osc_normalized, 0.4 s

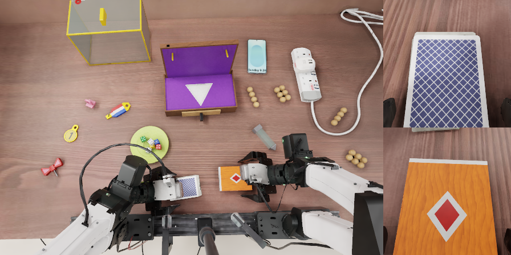R 135 -125 18, -1 71 -70, 100 2 1, 96. L 105 90 18, 9 -69 -72, -99 -12 0, 89. Camera 63 33 785, 30 0 -95, -1 -100 -1

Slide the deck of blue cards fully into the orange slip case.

[-0.011, 0.001, -0.004, 0.000, 0.008, -0.002, -0.99, -0.001, 0.002, -0.002, -0.004, 0.011, 0.007, -0.86]
